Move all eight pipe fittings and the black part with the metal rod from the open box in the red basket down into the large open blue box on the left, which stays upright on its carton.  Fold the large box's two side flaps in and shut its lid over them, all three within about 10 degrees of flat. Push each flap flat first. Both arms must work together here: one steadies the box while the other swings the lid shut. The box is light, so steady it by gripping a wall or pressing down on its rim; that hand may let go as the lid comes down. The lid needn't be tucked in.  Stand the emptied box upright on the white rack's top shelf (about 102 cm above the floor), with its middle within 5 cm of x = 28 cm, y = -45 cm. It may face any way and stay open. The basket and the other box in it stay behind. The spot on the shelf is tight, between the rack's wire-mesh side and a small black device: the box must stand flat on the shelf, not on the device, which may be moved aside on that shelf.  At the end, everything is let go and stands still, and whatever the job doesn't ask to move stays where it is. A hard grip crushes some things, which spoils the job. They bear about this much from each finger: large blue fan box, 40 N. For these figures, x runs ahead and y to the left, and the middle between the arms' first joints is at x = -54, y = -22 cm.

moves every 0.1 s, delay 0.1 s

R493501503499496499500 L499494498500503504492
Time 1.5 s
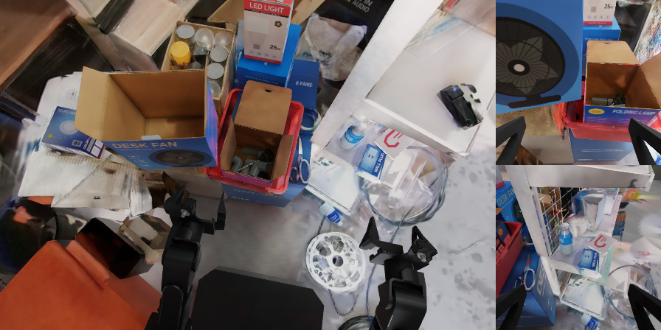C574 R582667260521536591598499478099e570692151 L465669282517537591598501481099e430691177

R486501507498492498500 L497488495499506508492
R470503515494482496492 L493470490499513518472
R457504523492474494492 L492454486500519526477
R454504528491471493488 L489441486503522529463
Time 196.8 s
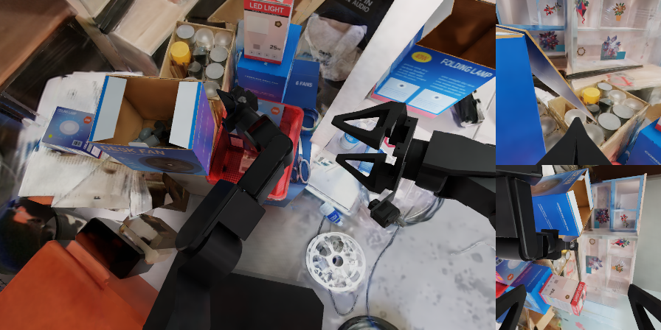C574 R528600287418540542469409527099e617587209 L473653344434508575575498566000e467637252

L505513496
L506509496
L505509497
L505508497
L505509496
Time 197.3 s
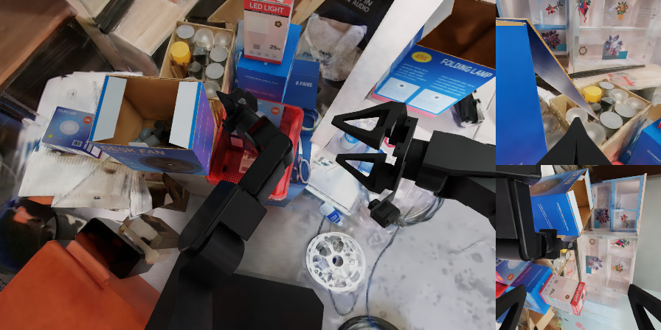C574 R528600287418540542469409527099e617587209 L473654343434509574575498567000e468637251

L505507497
L504506498
L501503499
hold
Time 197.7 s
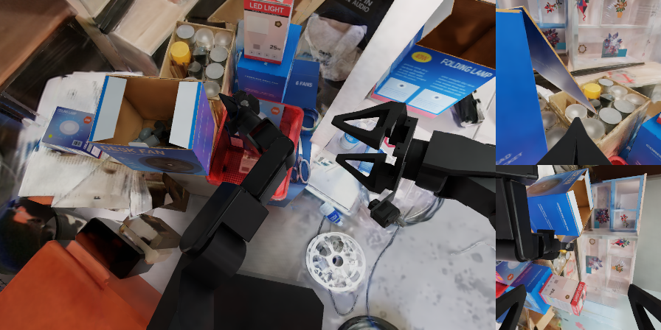C574 R528600287418540542469409527099e616587210 L475656343434510575575499566000e469638251

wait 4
R492501502
R484502504
R462505506
R447507509500499502500
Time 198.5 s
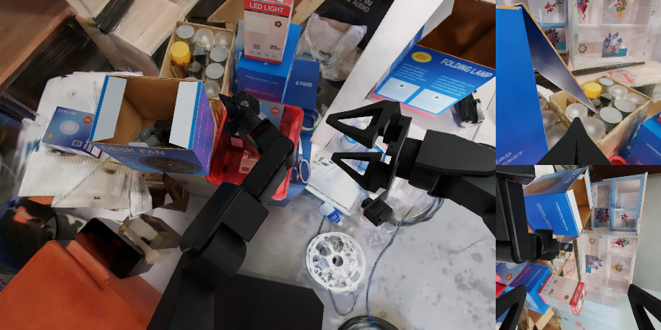C574 R524600288419540543468409526099e614587212 L475656343434510575575500566000e469638251

R436508511
R437513514498500502500
R438511516
R438511516499501502500e451515532
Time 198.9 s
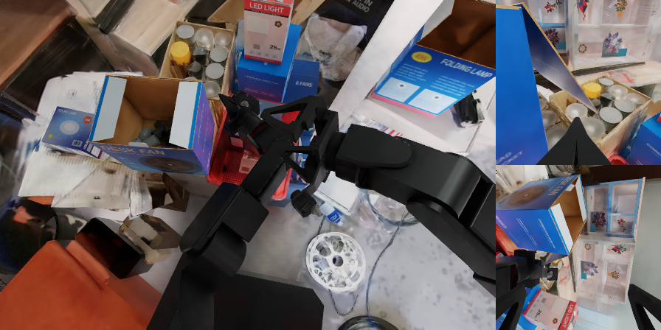C574 R499601291418538543469408524099e599588224 L475656343434510575575500566000e469638251

R439512517e449517529
R438513517498500504500
R445513518499501502500 L498500501
R453516518498502500500 L496500503
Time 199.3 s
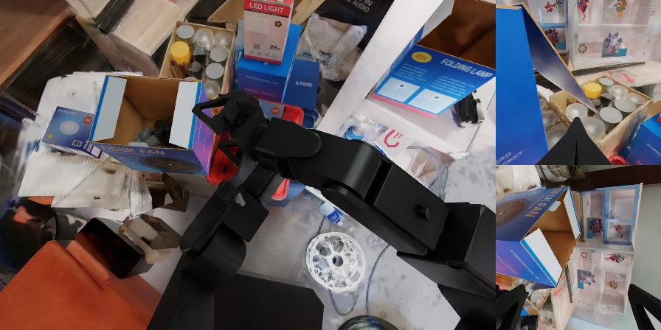C574 R471604296416535542472407522099e577592236 L475656343434510575575500566000e469638251

R460522518497503498500 L492501506
R462527519497503497500 L488501508
R463529517497502497500 L484500509
R465529516496502497500 L481497511500499500500
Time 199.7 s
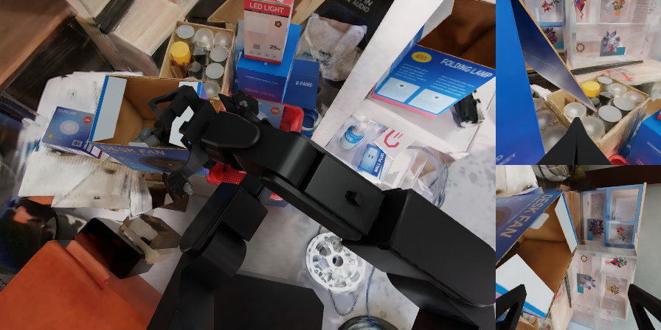C574 R456609300417538542470408523099e561592240 L474658344435510576576500565000e469638251

R480527512496502496500 L479493513
R494524508497503496500 L478492513
R502521506498502496500 L482492510
R503522505497502497500 L485493508
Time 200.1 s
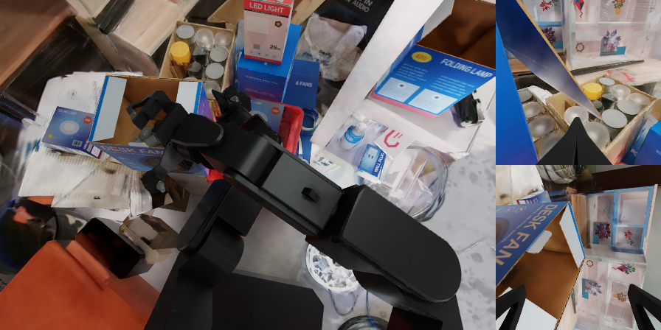C574 R446616301419542541466410526099e550592241 L469659348436510576577501564000e467636252

R503519504497502497500 L488493507
R501517501497501498500 L489492505
R500513502 L492492504
R500512502 L494491504
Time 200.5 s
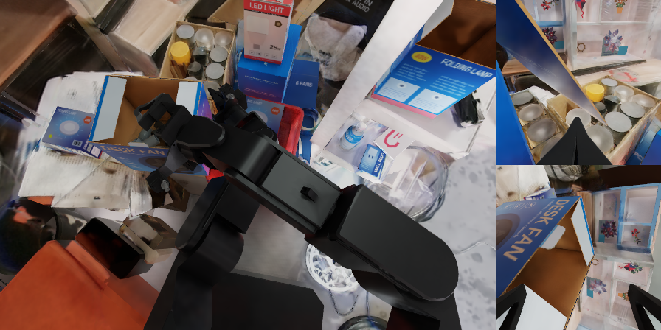C574 R448620302420545540464411528099e550593241 L467660349436510576576501565000e467634253

R500511502 L494491503
R500509502e497499500 L496491503
R500509502e497498500 L496490503
R502508503 L496493503
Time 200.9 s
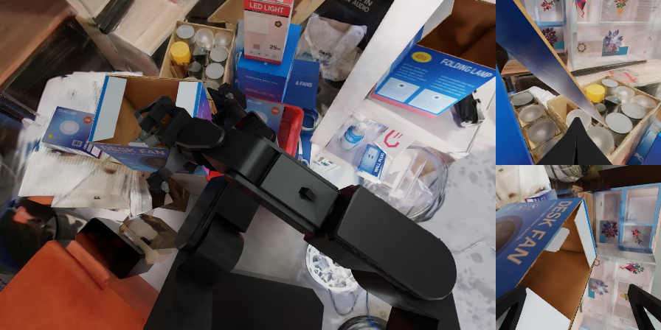C574 R447622301420545540464411529099e549594241 L466658350435510576576501565000e467634253

R502505503 L497496502
R502503503
R502503503
R502503503
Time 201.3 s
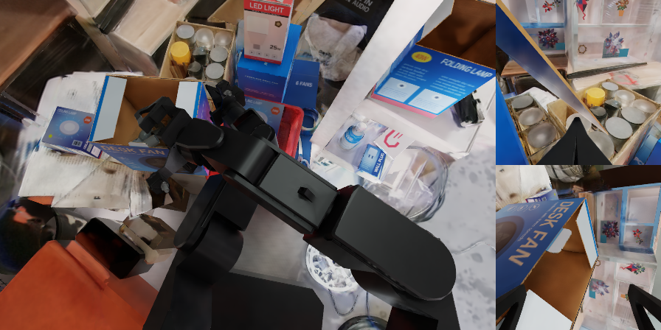C574 R447622301420545540464411529099e549594241 L465657350435510575576500565000e467633253

R502502502
R502502502
R502502502 L500496500501500501500
R502502502 L499492500
R502502502 L499480501502500502500
R502502502 L500468502504500504500
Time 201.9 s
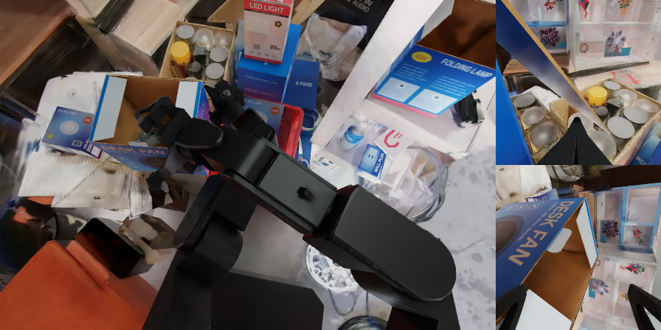C574 R447622302421546540464411529099e549593241 L464655350433510574574501567000e466632254

R502502502 L503462503505500504500
R502502502 L505458504505500503500
R502502502 L505459503506500504500
R502502502 L503462503507499505500
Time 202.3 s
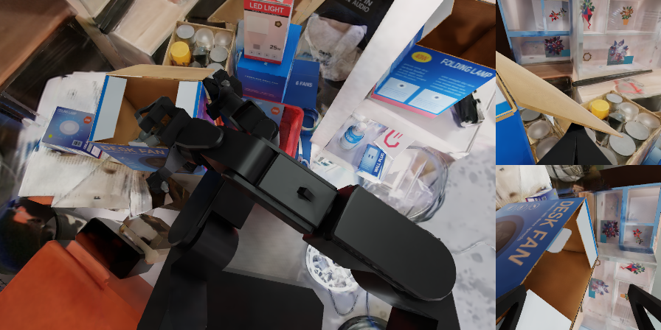C574 R447622302420545540464411529099e549593241 L463643350431504573573501569000e465629255

R502502502 L503469502506499505500
R502502502e499494499 L504471501505498505500
R502502502e499494499 L504471499505498506500
R503502501 L507470499505499506500
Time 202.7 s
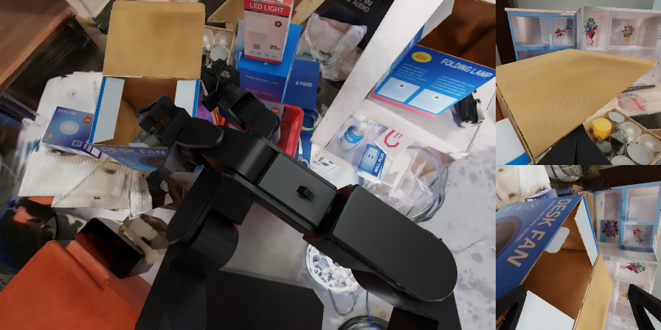C574 R447622302421546540464411529099e549592241 L462634350428497570570501572000e466624256

L508468499506500508500
L507468498506499509500
L507473495505499507500
L505480491504498506500
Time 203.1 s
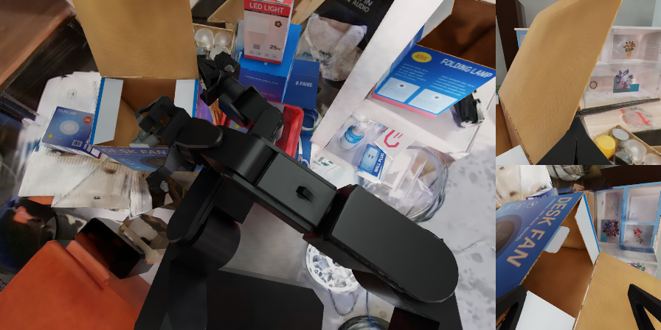C574 R447622302421546541463411529099e548592240 L462625349427486567567504574000e466622257

L506487488503499504500
L503494487501499502500
L501498488502500503500
L501503488
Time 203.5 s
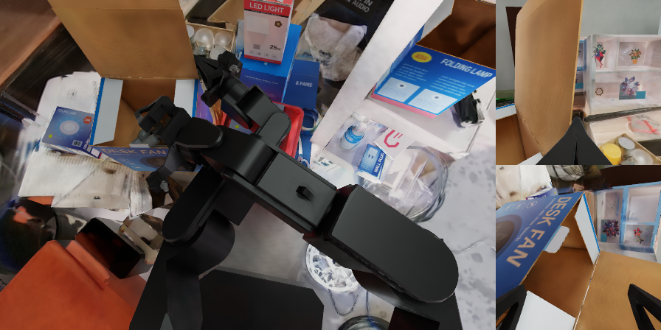C574 R447622302421546540464411529099e548592240 L463619344425483564564502576000e464621257

L501505488
L501504489500502502500
R499487498 L501506491
R499473496501501501500 L500513494498501498500
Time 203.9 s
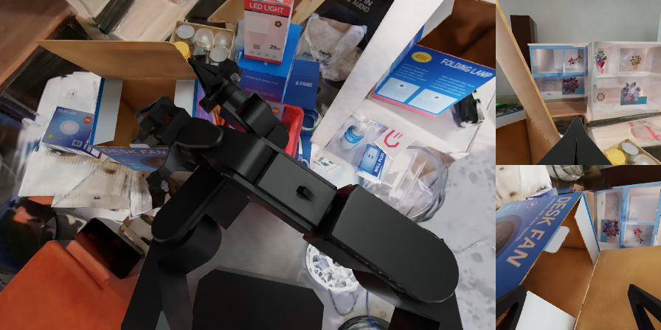C574 R447623302421546540463412530099e549590240 L463618340426481564565503576000e460624257

R502453489503501503500 L500510494
R504436479504500505500 L499509494
R516431466504499506500 L498510494497501498500
R524437456504497506500 L499510494497501498500
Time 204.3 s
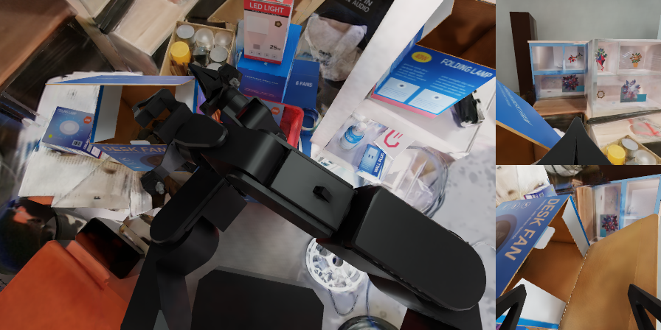C574 R451610298423546544465412531099e555586239 L463619338426482564565502576000e458627256

R542454458504496504500 L499509493497501497500
R552464464504496503500 L500510491496501496500
R560471470503498503500 L499512490495501495500
R562474474503498502500 L498511490495501495500
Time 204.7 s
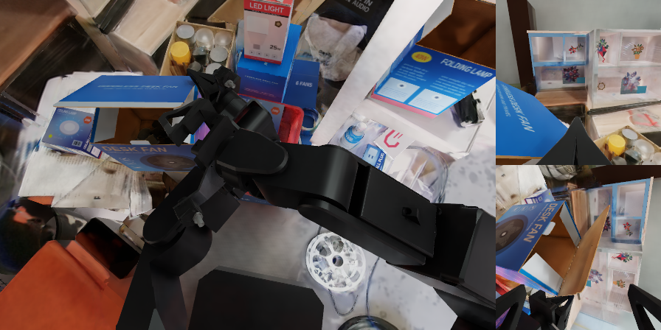C574 R470597286421543544467410531099e577583234 L462620335425490565565502576000e454629256

R561477474504497502500 L499513489495501494500e489525492
R561476475504498502500 L500515487494501492500e493535488
R561477475503498502500 L500526485491501486500
R560476477503499502500 L505521484492502488500
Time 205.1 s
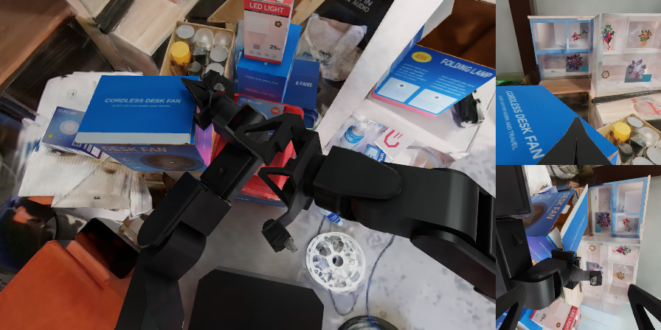C574 R497593279421543543467410530099e600584223 L459623331423501564564502577000e449636254

R550478480503499502500e538506468 L507515486494502489500
R541480483504499502500e529507473 L505514488496502491500e508529486
R524483488504499502500 L507513491496502493500e512526487
R514492491 L508513492497502494500
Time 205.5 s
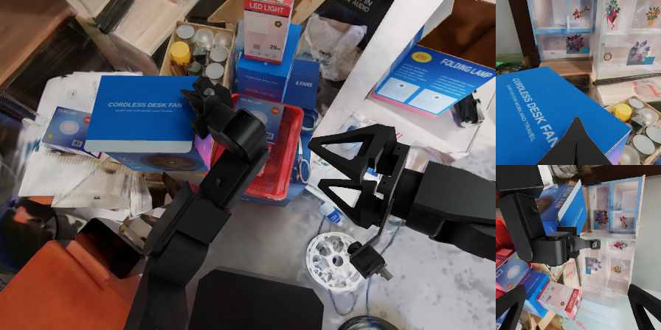C574 R518588273421542544468410529099e615585211 L458627327424516564564501576000e449644250

R504491494503498501500 L506508496499501497500
R500490495503499501500 L505505497e505508495
R497491496503499502500 L509502496499502500500e510511494
R497491496503499502500 L513501495498503499500
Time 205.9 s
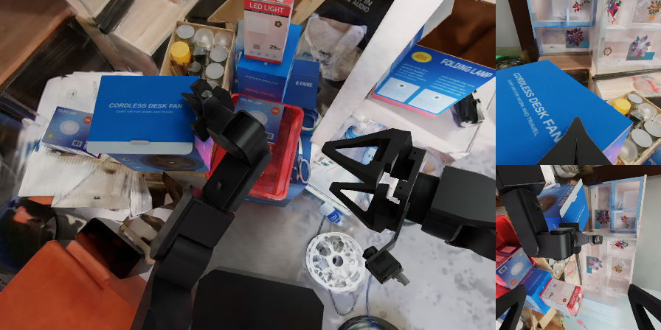C574 R521588272421543544467410529099e617585208 L458628326425519563565500576000e451647249

R497492496 L522492491499505497500
R498492496 L527482489499507497500e523510493
R499494497 L533476482499510496500e527516489
R500497499 L538480473498512493500
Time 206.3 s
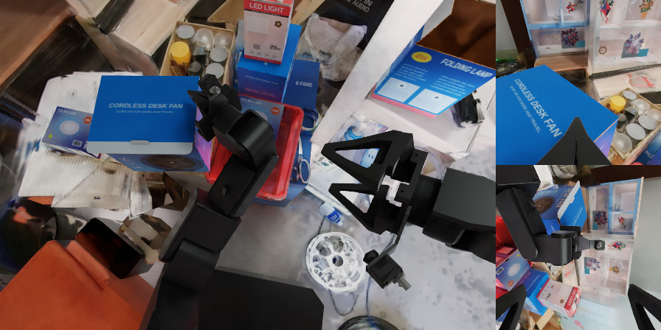C574 R520587271420541544468409527099e617585208 L464622324429521567569503572000e455649247

R500498499 L531484473500511495500
L523486475501509496500
L516493481500506497500e526517484
L513497486500504497500e526515484
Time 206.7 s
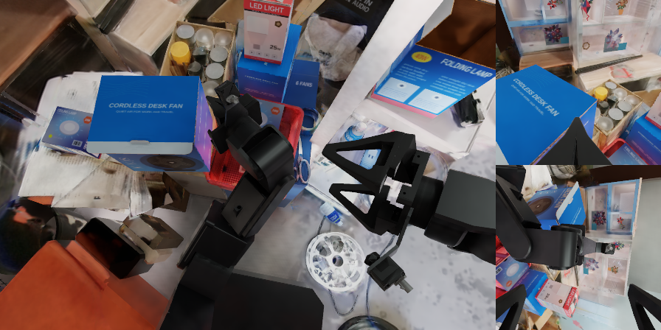C574 R520586271420541544469409527099e617585208 L474614316439524575578502563000e464654243

L509503492499503497500
L504504495
L501505497
L501506498
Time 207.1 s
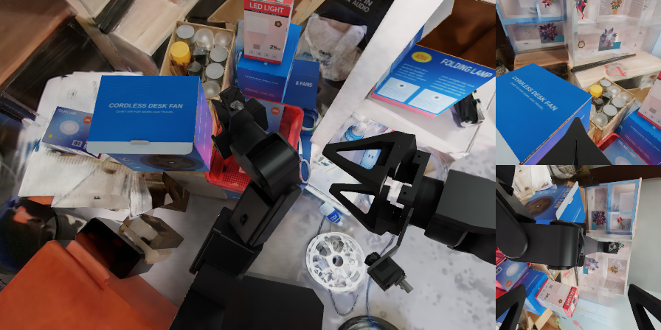C574 R520586271420541544469409527099e617585208 L477613313441526577580500561000e469657240

L501506498
L501506498
L501504498
L501501499
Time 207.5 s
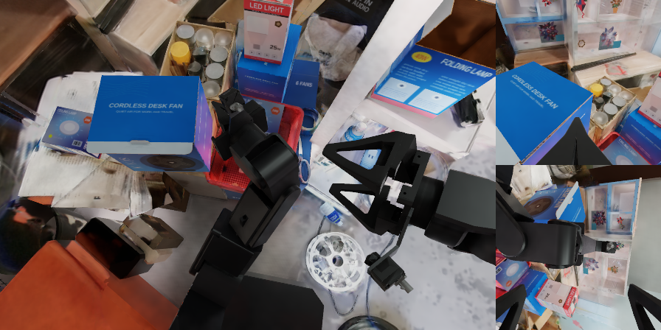C574 R520586271420541544469409527099e617585208 L477614313441526577580500561000e469657240

hold
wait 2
L501506492499500499500
L501511485497501498500
L501523468494502496500e518529469
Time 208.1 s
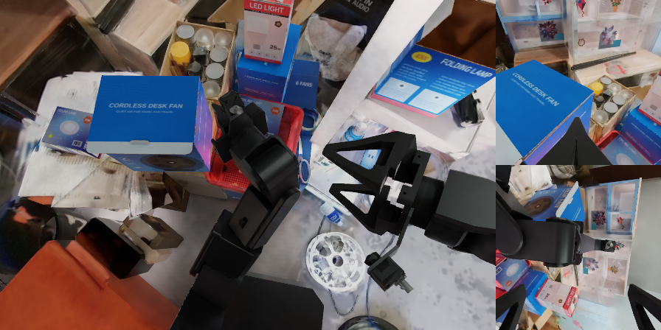C574 R520586271420541544469409527099e617585208 L477617310443529577580501560000e471661235

L500529454493502494500e530538453
L498542450494504490500
L488543454496504492500
L471546469498504497500
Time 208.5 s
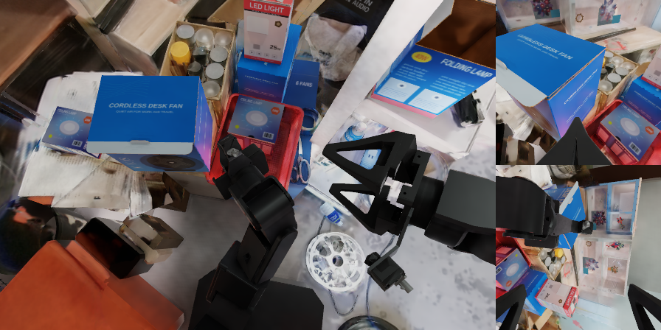C574 R520586271420541544469409527099e617585208 L476633293450542575583499556000e474675219

L465549480501505500500
L460550488501504503500e453530458
L463552491500505503500e453524458
L468547501
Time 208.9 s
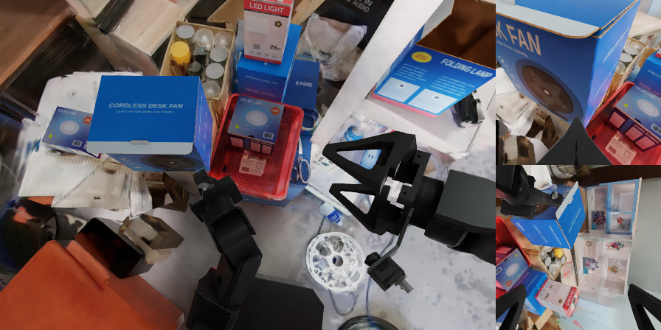C574 R520586271420541544469409527099e617585208 L466652288458543580588498548000e461686205

L469540510500498504500
L475539519499498503500
L478543521497499502500e470499502
L479541520497499503500e471497505
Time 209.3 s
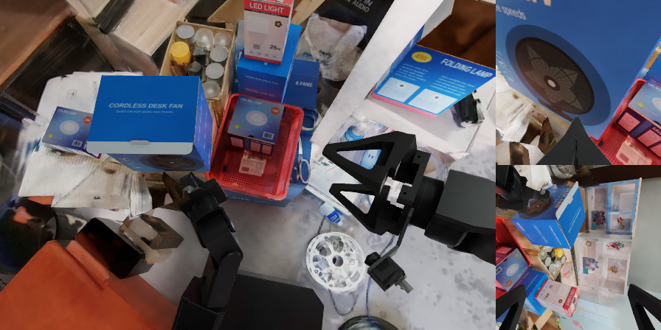C574 R520586271420541544469409527099e617585208 L456667292459542581588495547000e451689198

L482533521498500506500
L499520518497501503500
L506509517498500502500
L508498516
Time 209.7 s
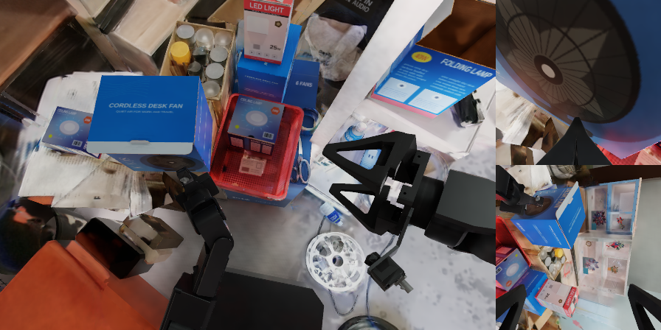C574 R520586271420541544469409527099e617585208 L450679299456542579587500549000e444689199

L510495515
L507496510
L506496508e497496510
L507496501e496497506
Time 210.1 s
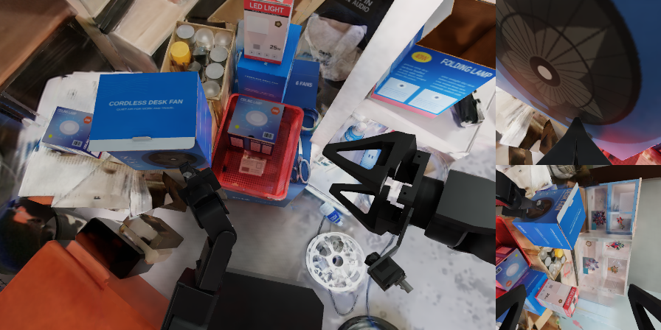C574 R520586271420541544469409527099e617585208 L452679301455542579587499550000e446688201

L508495496
L509494483
L512495471
L527513467497510499500
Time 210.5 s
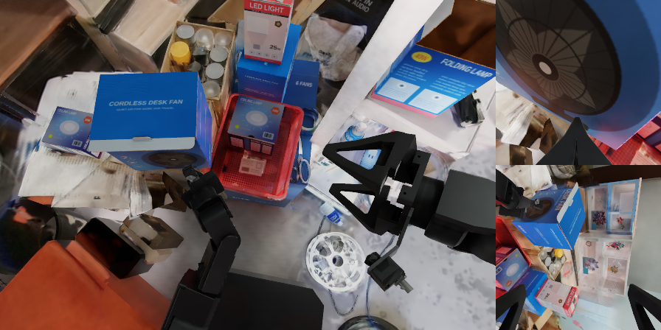C574 R520586271420541544469409527099e617585208 L454677297455541579587500550000e445688200

L540524470494518498500
L544530474493523499500e479504478
L545533478493526499500e474501484
L539534481493526502500
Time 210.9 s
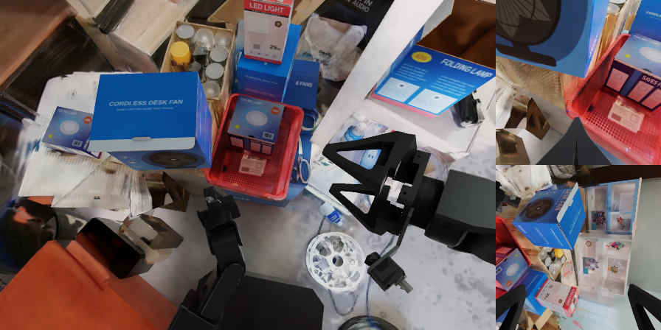C574 R520586271420541544469409527099e617585208 L473690285483552584598499521000e441691188

L537538481492525500500
L531540487493522501500
L520543494494519504500
L512548501494517504500
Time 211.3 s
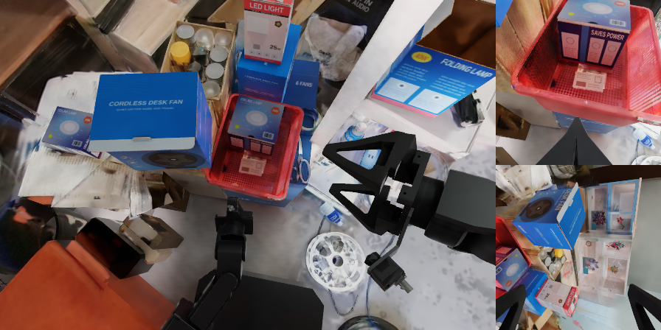C574 R520586271420540544469409527099e617585208 L488704280512559580599496488000e433691185

L506549504494515505500
L500534510496508505500
L499518516498502504500
L502503517
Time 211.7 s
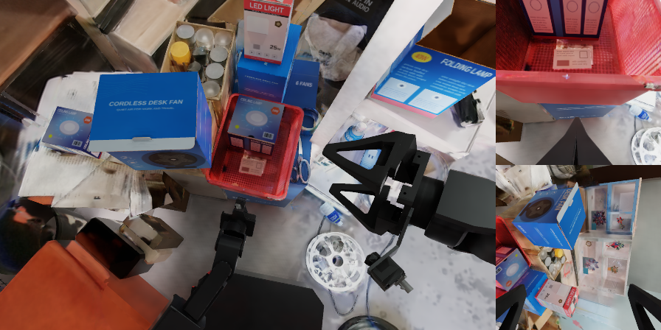C574 R520586271420540544469409527099e617585208 L490718280520564574597498475000e429690187

L502500513
L501502507
L501501505
L502498505
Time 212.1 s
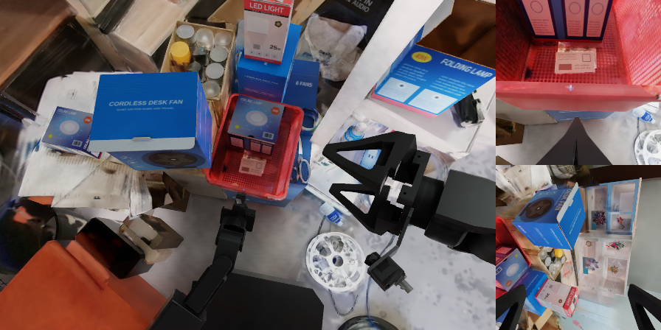C574 R520586271420540544469409527099e617585208 L489719283520565574597499475000e430689190

L502497505
L502497505
L502499503
hold
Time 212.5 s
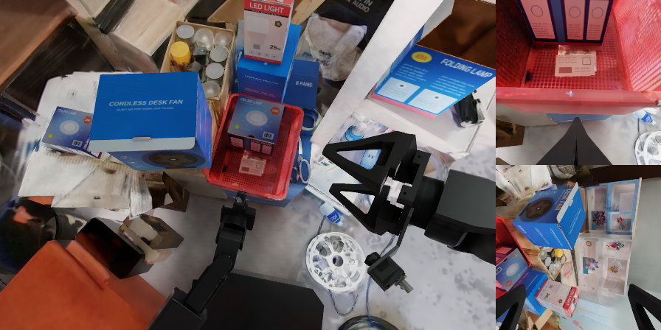C574 R520586271420540544469409527099e617585208 L490718285520564574597499475000e430689191

hold
hold
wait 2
L500499506
L502498511
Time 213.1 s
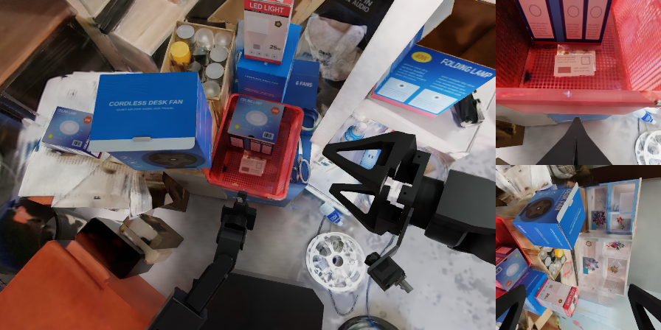C574 R520586271420540544469409527099e617585208 L490718285520564574597500475000e430689191

L502498514
L502499512
L502501511
L500500500
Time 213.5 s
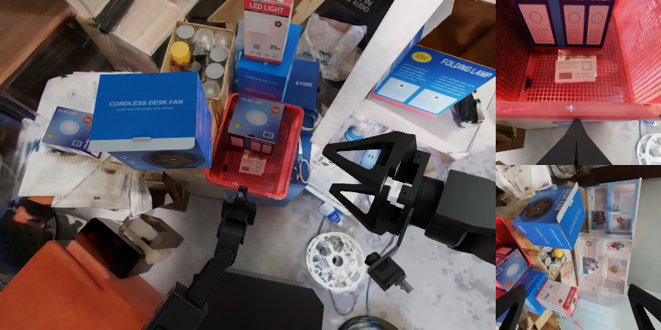C574 R520586271420540544469409527099e617585208 L491717288520564574597500474000e431688195

L500500500
L499501492
L500501493
L500501493
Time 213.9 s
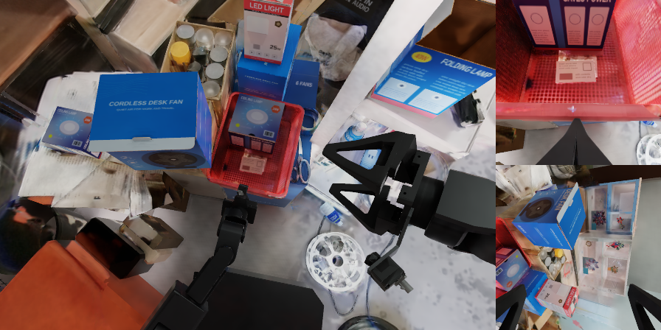C574 R520586271420540544469409527099e617585208 L491716289520564575597500475000e431688195

L500503493
L500503493
L499502489
L498501486
L496492478500501500519
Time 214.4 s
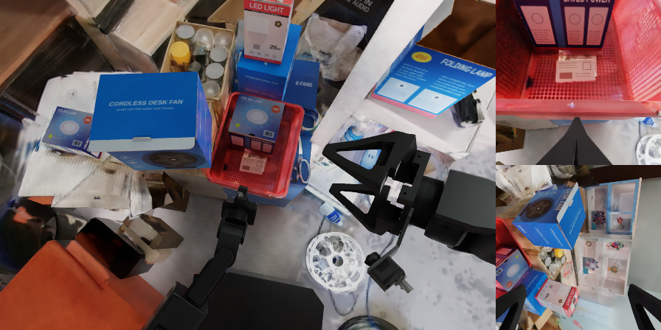C574 R520586271420540544469409527099e617585208 L491716287520564574597500475000e431688194

L494483473500501500519
L493470472501501500540
L491462475502500500540
L494462480503501499540
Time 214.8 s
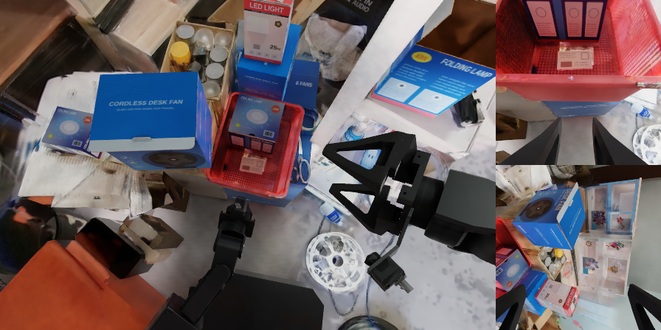C574 R520586271420540544469409527099e617585208 L489710278519565573597500475038e427689188

L496469482502501499540
L495481487501500500539
L497488491501501499524
L497496494500501500509e492498500
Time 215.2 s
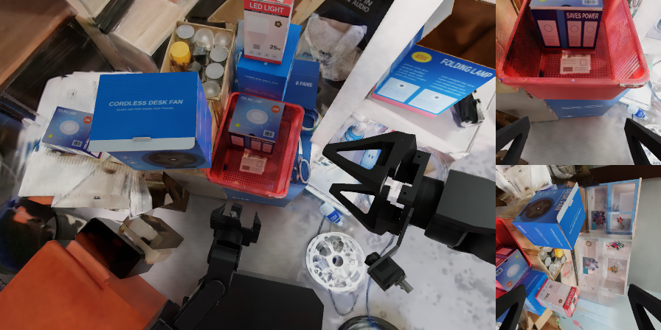C574 R520586271420540544469409527099e617585208 L488699273520563575597499474095e425689186

L496500496
L497501497
L498500498
L498500499
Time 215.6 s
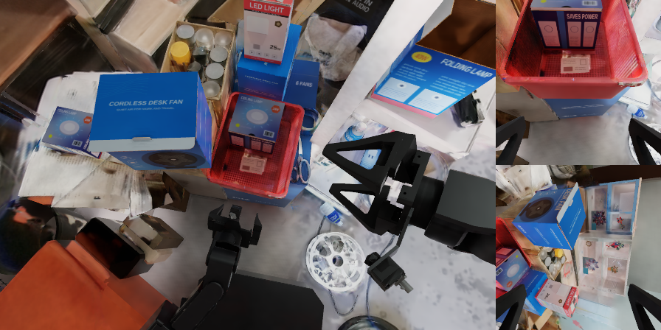C574 R520586271420540544469409527099e617585208 L487698272521563575597499474099e423688186

L498501499
L499501499
hold
hold
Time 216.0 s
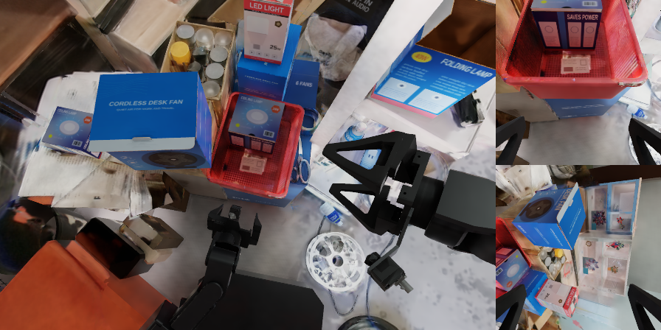C574 R520586271420540544469409527099e617585208 L487698272521563575596499474099e423688186

hold
hold
hold
hold
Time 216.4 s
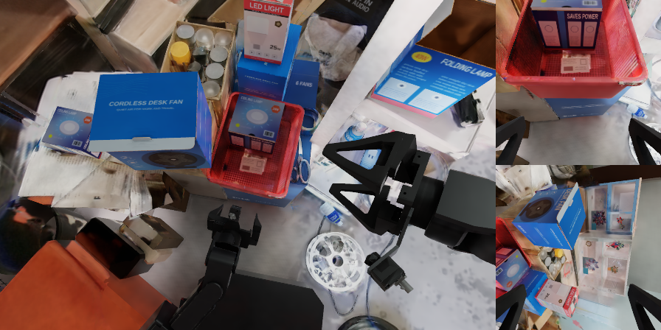C574 R520586271420540544469409527099e617585208 L487698272521563574596499474099e423688186

hold
hold
hold
hold
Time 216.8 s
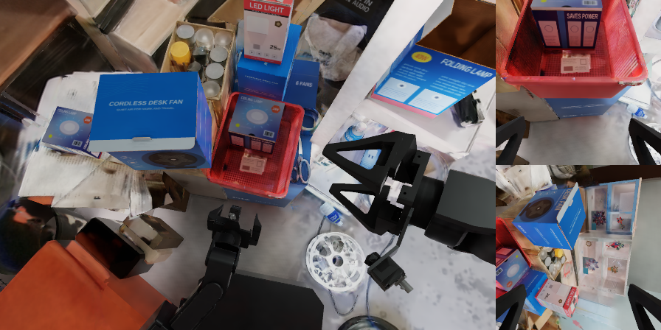C574 R520586271420540544469409527099e617585208 L487698272521564574596499474099e423688186

hold
hold
hold
hold
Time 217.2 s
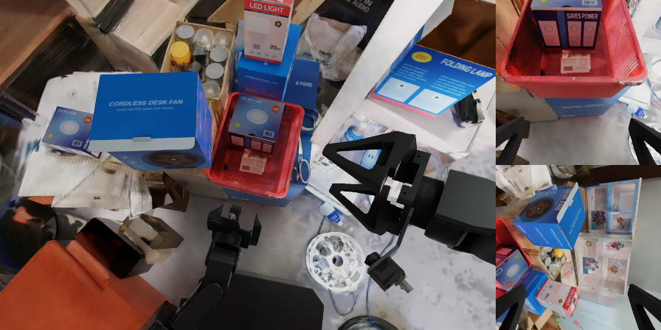C574 R520586271420540544469409527099e617585208 L487698272521564574596499474099e423688186

done
